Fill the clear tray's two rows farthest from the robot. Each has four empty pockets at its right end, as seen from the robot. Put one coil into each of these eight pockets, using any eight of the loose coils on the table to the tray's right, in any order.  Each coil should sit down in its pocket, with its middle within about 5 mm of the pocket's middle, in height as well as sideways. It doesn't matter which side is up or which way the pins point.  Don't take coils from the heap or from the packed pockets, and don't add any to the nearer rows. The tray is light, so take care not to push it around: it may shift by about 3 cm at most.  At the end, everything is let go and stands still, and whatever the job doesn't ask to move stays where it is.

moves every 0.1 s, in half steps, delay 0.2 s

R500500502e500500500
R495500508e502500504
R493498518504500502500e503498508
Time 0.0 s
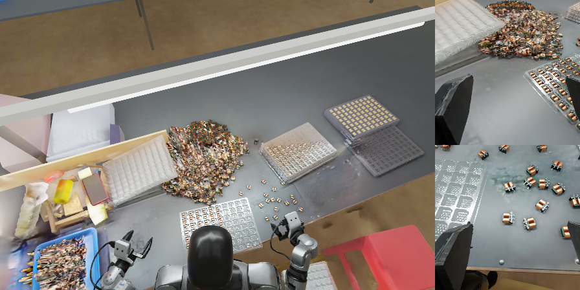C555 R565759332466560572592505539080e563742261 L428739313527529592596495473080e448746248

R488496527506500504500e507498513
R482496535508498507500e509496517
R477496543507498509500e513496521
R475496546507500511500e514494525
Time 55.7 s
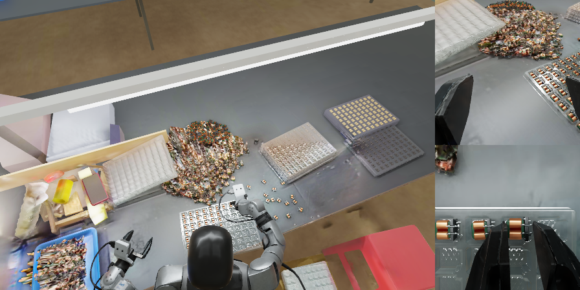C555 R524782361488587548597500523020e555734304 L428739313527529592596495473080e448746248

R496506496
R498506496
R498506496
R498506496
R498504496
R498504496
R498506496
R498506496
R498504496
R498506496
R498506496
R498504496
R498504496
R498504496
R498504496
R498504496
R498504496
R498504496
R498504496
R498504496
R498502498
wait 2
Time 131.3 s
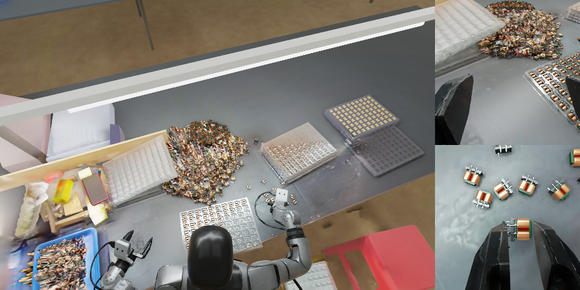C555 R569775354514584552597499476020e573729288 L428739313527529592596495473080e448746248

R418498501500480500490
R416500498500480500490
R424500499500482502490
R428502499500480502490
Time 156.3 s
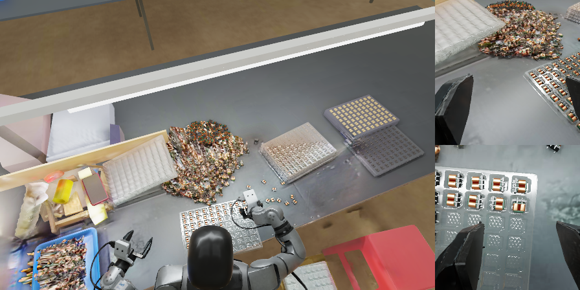C555 R533766348483585550595500531060e569729295 L428739313527529592596495473080e448746248

hold
hold
hold
hold
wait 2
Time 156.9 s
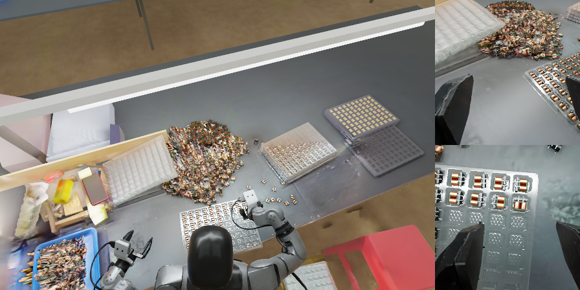C555 R533765347483585550595501532060e570728294 L428739313527529592596495473080e448746248

hold
hold
hold
hold
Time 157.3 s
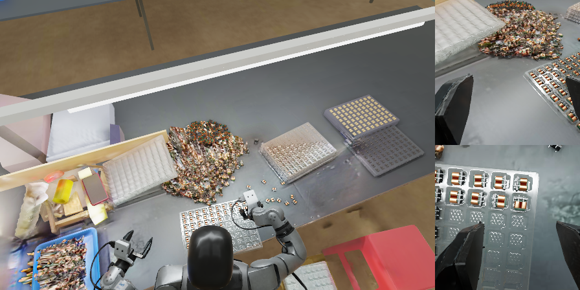C555 R533765347482585550595501532060e570728294 L428739313527529592596495473080e448746248

hold
hold
hold
hold
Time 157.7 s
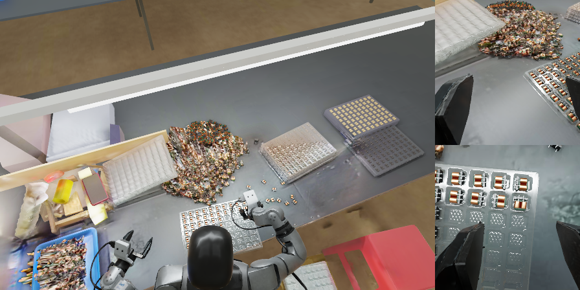C555 R533765347482585550595501532060e570728294 L428739313527529592596495473080e448746248

done
